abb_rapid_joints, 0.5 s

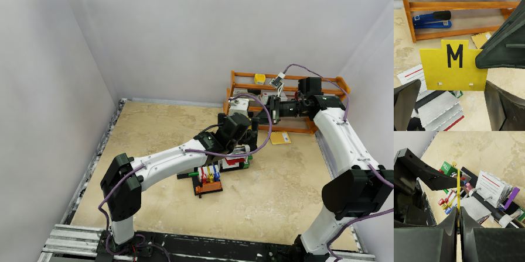R joints 7 107 108 -53 -61 -7, 399 -125 294, 22 90 -37, 66 -42 -62, 3. L joints -54 106 91 -10 -26 -26, 379 -88 251, 84 -39 -37, -31 -92 25, 88. Camera -83 53 819, 62 4 -79, 8 -100 2
T_ROB_R: MoveAbsJ [7.2,107.1,107.9,-52.9,-61.4,-6.7], vmax, fine, tool0;
T_ROB_R: g_MoveTo 2.9;
T_ROB_L: MoveAbsJ [-53.7,105.8,91.3,-9.6,-25.5,-25.9], vmax, fine, tool0;
T_ROB_L: g_MoveTo 88.0;

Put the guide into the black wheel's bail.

T_ROB_R: MoveAbsJ [7.2,107.0,108.2,-52.7,-61.3,-6.6], vmax, fine, tool0;
T_ROB_R: g_MoveTo 0.0;
T_ROB_L: MoveAbsJ [-53.6,105.6,92.6,-8.9,-25.3,-25.9], vmax, fine, tool0;
T_ROB_L: g_MoveTo 87.8;
